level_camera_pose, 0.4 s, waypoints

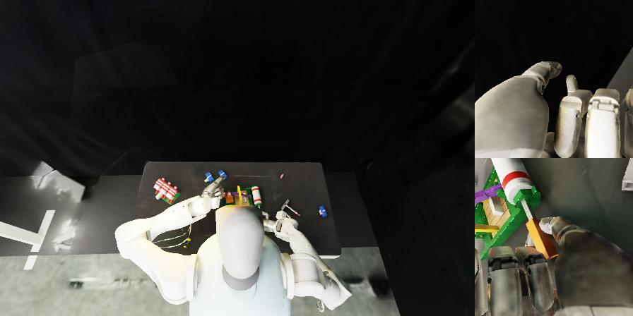R 154 1345 469, -20 49 85, 98 5 19, 11, tips -33 -86 198, -30 -102 198, -18 -76 102, 2 -77 94, 20 -85 82. L -59 1141 600, 74 -27 62, 7 94 33, 16, tips -43 87 193, -42 110 193, -20 77 100, 0 79 94, 18 86 83. Camera 1366, 1 84 54, 100 -1 0
R538836367480549585598505519011t500500500i500500500m500500500r500500500l500500500 L485785400574473562507594533016t500500500i500500500m500500500r500500500l500500500

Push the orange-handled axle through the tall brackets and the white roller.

R538836370480548585598505519000 L485785400574473562507594533018t500501500i500499500
